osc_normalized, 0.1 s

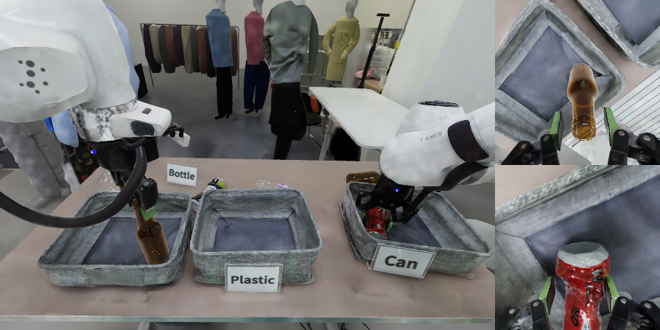R 447 -376 31, -1 1 -100, -48 -88 0, 63. L 350 213 179, 0 0 -100, -64 -77 0, 53. Camera 39 7 494, 83 -2 -56, -1 -100 3

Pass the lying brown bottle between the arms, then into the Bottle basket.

[0.002, 0.002, 0.066, 0.000, 0.000, 0.000, -0.45, 0.000, 0.002, 0.047, 0.000, 0.000, 0.000, -0.30]
